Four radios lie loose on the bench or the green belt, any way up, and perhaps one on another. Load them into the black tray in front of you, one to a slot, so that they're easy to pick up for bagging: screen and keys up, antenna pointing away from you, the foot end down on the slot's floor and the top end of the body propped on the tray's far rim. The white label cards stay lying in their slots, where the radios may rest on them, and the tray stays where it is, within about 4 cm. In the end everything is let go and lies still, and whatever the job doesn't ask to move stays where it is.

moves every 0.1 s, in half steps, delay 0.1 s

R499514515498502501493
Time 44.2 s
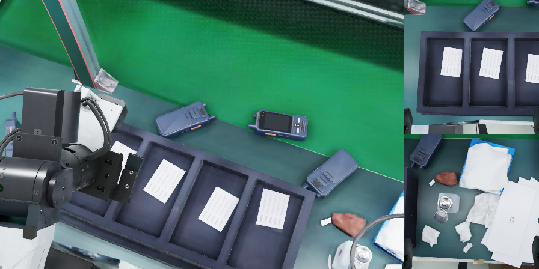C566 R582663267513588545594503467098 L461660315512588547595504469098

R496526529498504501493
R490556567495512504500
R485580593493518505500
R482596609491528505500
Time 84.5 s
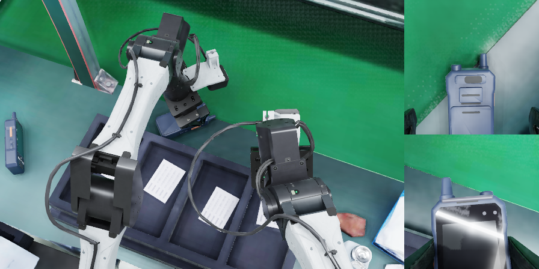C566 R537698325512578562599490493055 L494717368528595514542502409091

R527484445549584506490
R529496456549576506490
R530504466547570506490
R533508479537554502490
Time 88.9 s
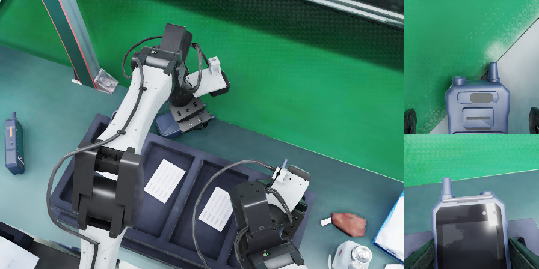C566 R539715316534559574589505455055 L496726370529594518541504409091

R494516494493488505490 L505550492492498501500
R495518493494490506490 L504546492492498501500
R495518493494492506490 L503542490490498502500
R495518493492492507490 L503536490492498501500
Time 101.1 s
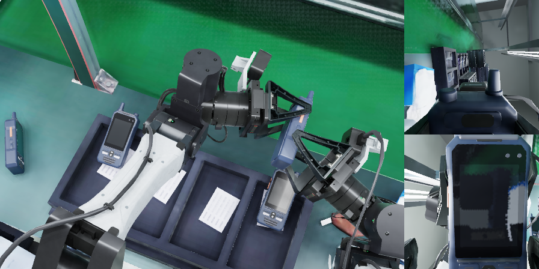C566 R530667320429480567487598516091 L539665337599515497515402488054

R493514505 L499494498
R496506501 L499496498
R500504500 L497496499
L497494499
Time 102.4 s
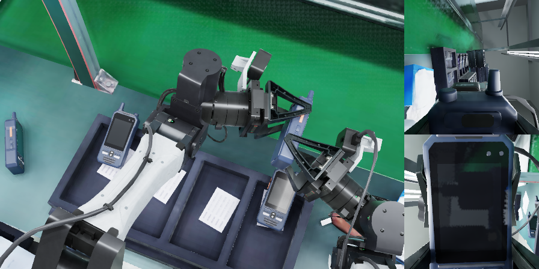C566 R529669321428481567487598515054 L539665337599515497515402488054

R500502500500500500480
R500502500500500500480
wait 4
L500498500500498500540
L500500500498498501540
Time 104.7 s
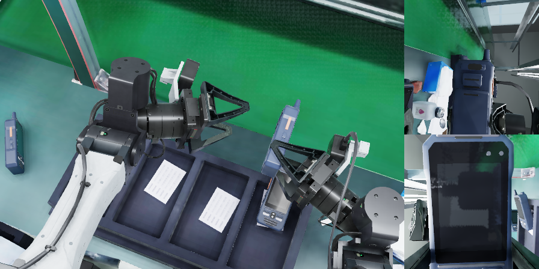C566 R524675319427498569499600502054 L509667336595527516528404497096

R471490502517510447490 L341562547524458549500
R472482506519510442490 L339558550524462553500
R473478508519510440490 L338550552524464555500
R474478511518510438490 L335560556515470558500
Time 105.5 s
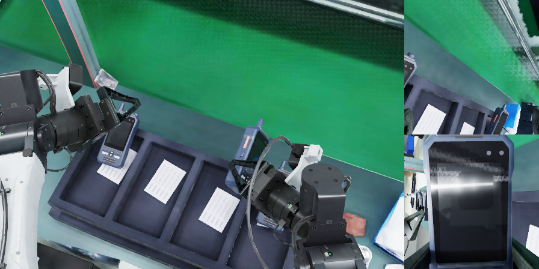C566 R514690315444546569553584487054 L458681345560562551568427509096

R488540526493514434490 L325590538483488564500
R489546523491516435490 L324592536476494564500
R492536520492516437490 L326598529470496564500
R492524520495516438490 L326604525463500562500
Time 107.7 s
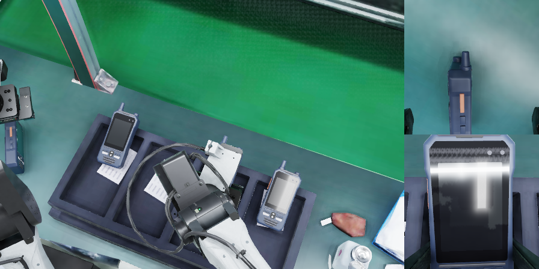C566 R507712315517582554594503466054 L396711358496599514597501523096

R500496506 L491500499
R500496506 L492504496
R500496506 L494508496
R500496506 L497510497
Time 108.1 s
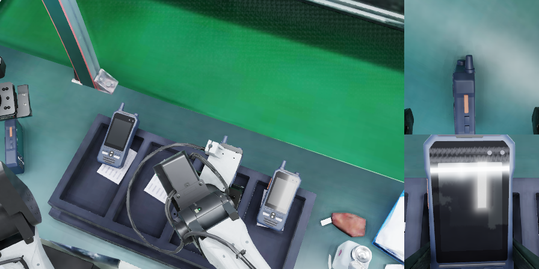C566 R507712315518582554594503466054 L395710359493599516598503521096

R500496506 L499512496
R499496504 L499512496
L499512496
L501512496
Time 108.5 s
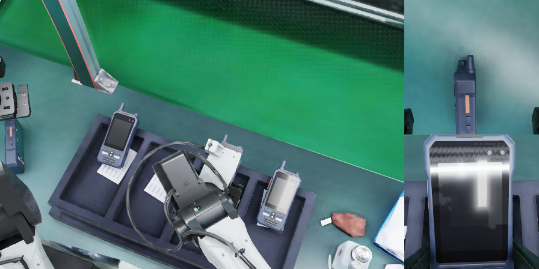C566 R507711316519581555593502465054 L395710359493599516598504521096

L499512496
L499512496
L499512496
R500508500 L496534495494498496466
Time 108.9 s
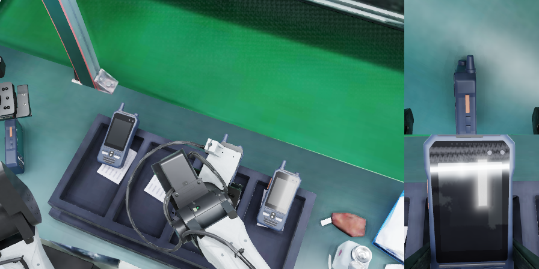C566 R507711316519581555593502464054 L395710359493599516598504521096

R502514499 L495556493492498495466
R505536496497498499490 L494576489492498495484
R509556490495498498490 L493594488492498495500
R514570480490498495490 L496598482489498493500
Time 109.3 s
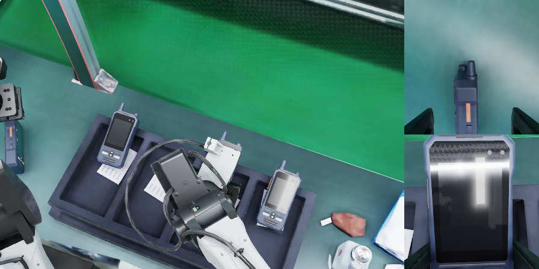C566 R506712318518580557593505464054 L395714359493598516598504521063

R517576477485498493490 L498592482489498493500
R516562479487498494490 L498582482490498495500
R513550483490498497490 L499580479489498493500
R513540483492498496490 L501570478489498493500
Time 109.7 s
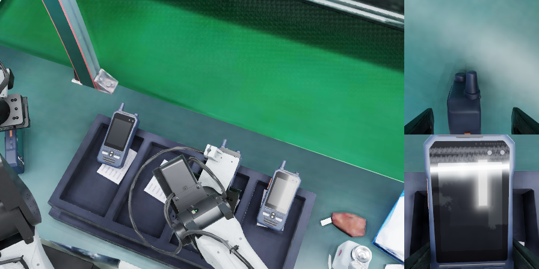C566 R507719316519581555593502464054 L395723359493599515598504521063

R512534485492498496490 L499560481489498493500
R513534484492498496490 L499554481489496493500
R513534484490498497490 L498550482489496493500
R509520490496498499490 L496538489494496496500
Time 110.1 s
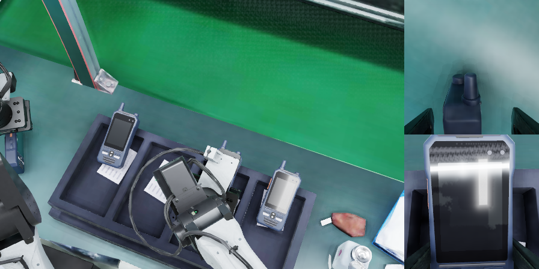C566 R507719316520581555593502464054 L395725359493599515598504520063

R505506496499498503490 L492524495497496497500
R505506496 L494526494
R506508494 L493526492497496497500
R506508494 L493526492497496497500
R506508494 L495526491495496498500
R506508494 L495526491494496496500
R506508494 L495526491494496496500
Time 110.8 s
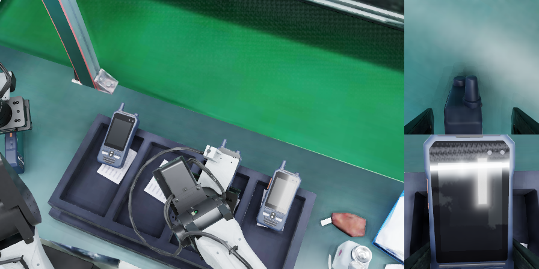C566 R507719317519581556593503464054 L394725359493598516598504520063

R507508491 L495526491495496498500
R505508492 L493526492497496497500
R503508490 L495526491494496496500
R503508490 L495526491494496496500
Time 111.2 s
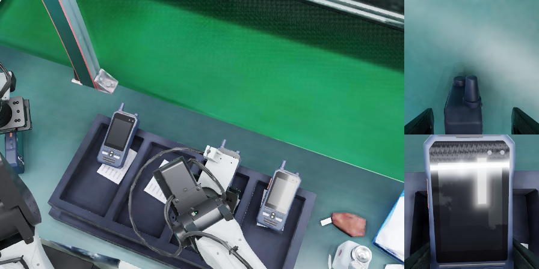C566 R507719317519581556593503464054 L394725359493598516598504520063

R503508490 L495526491495496498500
R504508492 L495526491495496498500
R504508492 L495526491494496496500
R504508492 L495526491494496496500
R504508492 L495526491497496497500
R504508492496500501522 L493526492497496497460
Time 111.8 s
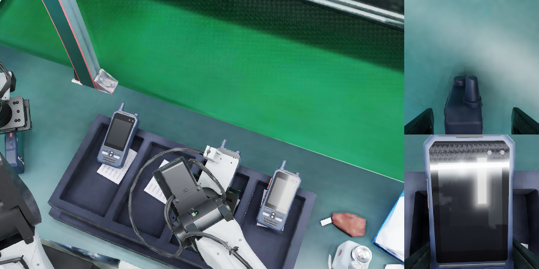C566 R507719317519580556594503465054 L394725359493598516598504520063

R504508492496500501522 L495526491494496496460
R502504493496500501517 L496526489494496496466
L499526492496498495482
L499526492496498495483
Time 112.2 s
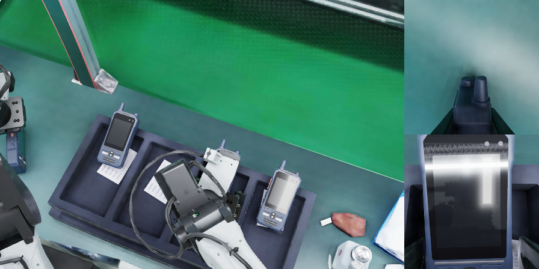C566 R507721316518581555594502465075 L394725359492598516598505521025

L498528490496498495483
R502486499 L498514490496498495490
R502474499 L498500490496498495490
R498416505506500504500 L505450490500500489490
R494356513512500509500 L506400494507502485490
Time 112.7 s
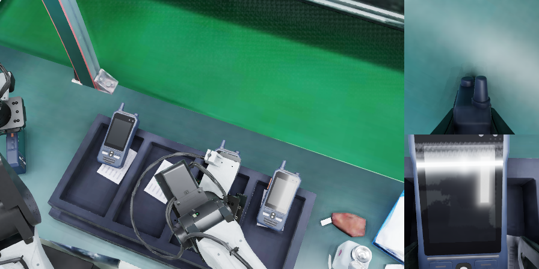C566 R508721314519583552594500466075 L394724358493599514598505520025

R471316515523490523500 L536360500528506471490
R445304518532480542500 L568342499539512456490
R414340504529466549500 L614378486537516438490
R389378494523458551500 L640410487536520429490
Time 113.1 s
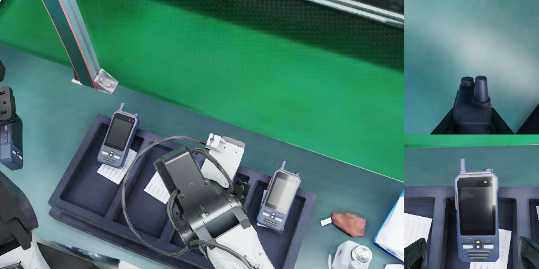C566 R504697315507580560595514471075 L400705355507598520598489517025

R368426493517454551500 L660442484532522424490
R350452484512450551500 L671460485528522420490
R342484487507448549500 L676460487527522422490
R344512493504448545500 L687448487527522422490
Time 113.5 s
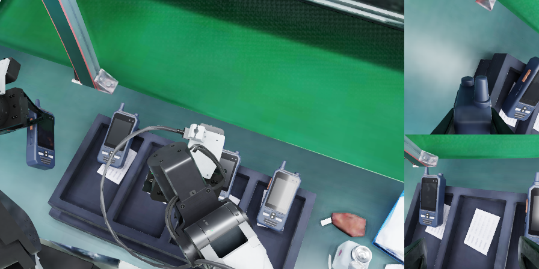C566 R486685317473568568590542493075 L420695351539587531590457506025

R370532500500456536500 L675438485525518429490
R393560503494462525500 L658434483519514436490
R425564500490474514500 L617444483511508447490
R447550496492480507500 L584454486504504458490
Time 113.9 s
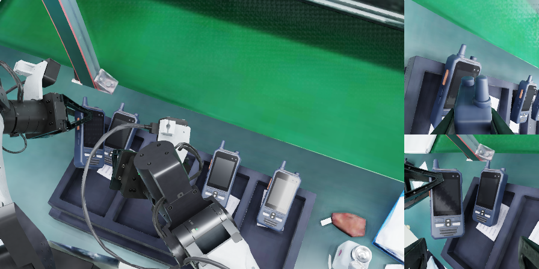C566 R470685321448555565579560512075 L445689349564569535576435489025

R464532494495488504500 L550472492499502468490
R472524493496490501500 L530484493497500475490
R476528494496492499500 L519504499493500481490
R478528493496494499500 L514520503490500484490
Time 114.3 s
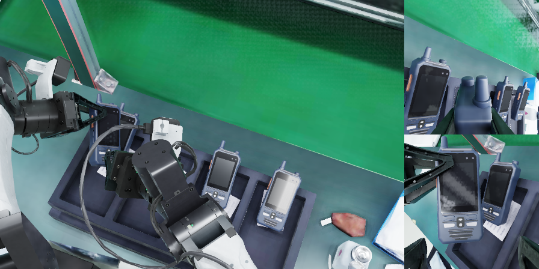C566 R467687321444554563577562515075 L450685348569562536570429487025

R478528493496494499500 L514518503490500484490
R481530494495494498500 L514518503490500484490
R481528494495494498500 L514518503492500484490
R481528494495494498500 L514518503492500484490
R481528494495494498500 L513518502492500484490
R481528494495494498500 L513518502490500484490
R481528494495494498500 L513518502490500484490
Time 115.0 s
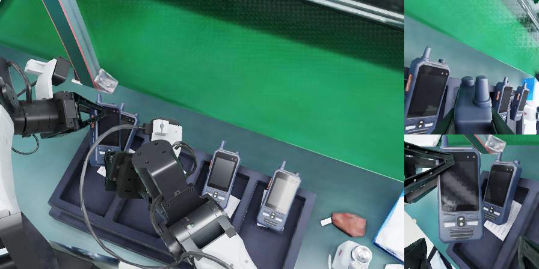C566 R466687321444554563577562515075 L450685348570562536570429488025

R483524494496494499500 L513518502492500484490
R488512496 L514518503493500486490
R493502498 L513518502492500484490
L515518501490500484490
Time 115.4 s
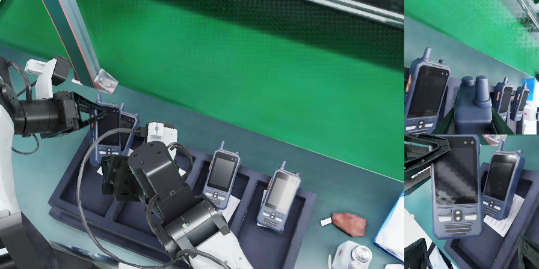C566 R465690320443556560577562516075 L450685348569562536570429488025

L515518501490500484490
L515518501490500484490
R482502515500494506516 L515518501492502484490
R466502529500490513516 L515518501493502486490
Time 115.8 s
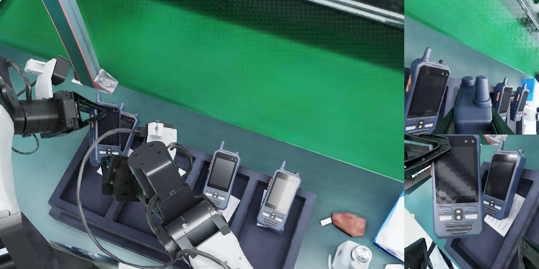C566 R464690320442556559576563516079 L450685348569562536570429488025

R452516543500490511508 L515518501493502486490
R447514553502492510500 L515518501492500484490
R460500547503496509500 L515518501492500484490
R472490534505498507500 L515518501490502484490
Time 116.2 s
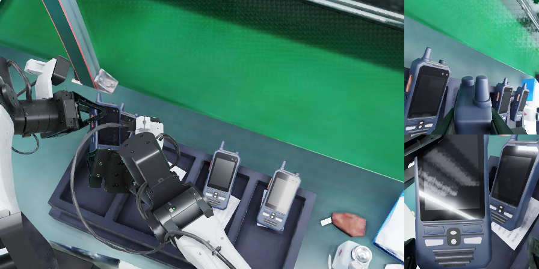C566 R457698325438556555574565518091 L450685348569562536570429488025

R486474520506500506500 L515518499490502484490
R491464516507502508500 L515516501493502486490
R495470510506502506500 L513516502493502486490
R496478508504502505500 L515518501493502486490
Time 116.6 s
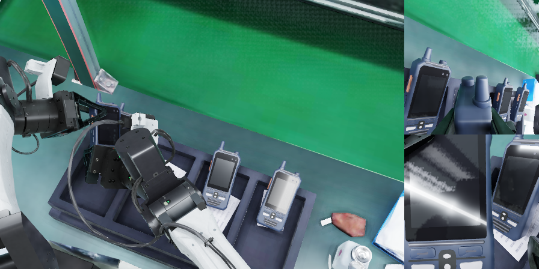C566 R455700327437556554573565518091 L450685348569562536570429488025

R498480505 L515516501493502486490
R498482505 L515518501490502484490
R498482505 L515518501490502484490
R498482505 L515516501493502486490
R498482505 L513516502493502486490
R498482505 L515518501492502484490
R498482505 L515518501493502486490
R498482505 L515518501493502486490
R498482505 L515518501490502484490
R498482505 L515518501490502484490
R498482505 L515518501493502486490
R498482505 L513516502493502486490
R498484505 L515518501490502484490
R496482506503500503460 L515518501492502484490
R495482504503500501460 L515516501493502486490
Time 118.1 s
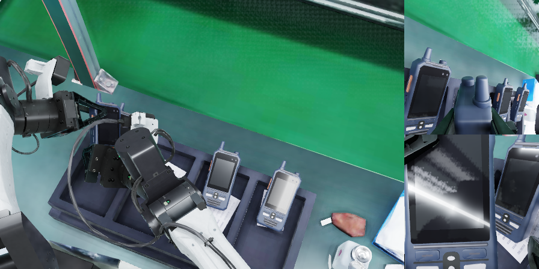C566 R455699328436554555573566519081 L450685348569562536570429488025

R494484502503502501463 L515516501493500486490
R501494504499504498480 L511518500493500486490
R501494504499504498480 L511518500491500486490
R501492504500504500480 L511518500493500486490
